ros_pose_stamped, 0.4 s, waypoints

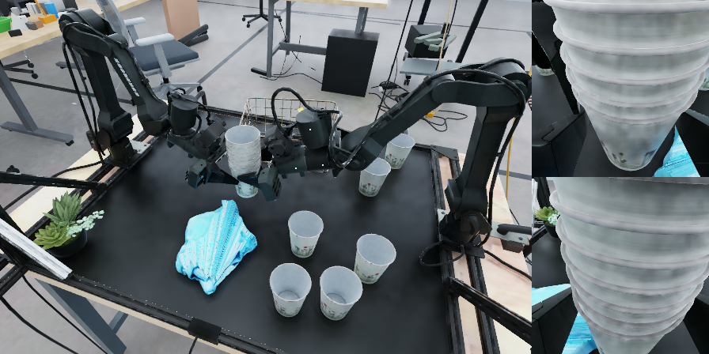R -56 29 142, -11 94 -33, 99 12 1, 72. L -56 44 122, -13 -94 -30, -99 14 1, 66. Camera -550 -184 593, 70 24 -67, 32 -95 0
right_pose: {position: {x: -0.0564, y: 0.0292, z: 0.1418}, orientation: {x: -0.540, y: -0.610, z: -0.388, w: 0.430}}
right_gripper: {position: 0.0721}
left_pose: {position: {x: -0.0558, y: 0.0435, z: 0.1222}, orientation: {x: 0.531, y: -0.607, z: 0.386, w: 0.448}}
left_gripper: {position: 0.0657}

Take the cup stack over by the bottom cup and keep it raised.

right_pose: {position: {x: -0.0564, y: 0.0284, z: 0.1427}, orientation: {x: -0.540, y: -0.610, z: -0.389, w: 0.430}}
right_gripper: {position: 0.0798}
left_pose: {position: {x: -0.0557, y: 0.0425, z: 0.1237}, orientation: {x: 0.529, y: -0.606, z: 0.388, w: 0.450}}
left_gripper: {position: 0.0609}
